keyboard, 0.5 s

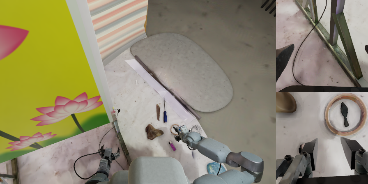R 335 1470 374, -14 94 32, 89 -2 45, 37. L -158 1325 264, 10 60 80, 99 2 -15, 101. Camera 1549, 2 89 46, 100 -2 0

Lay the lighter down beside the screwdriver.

R> a14 f39 s56 i1 j1 z9
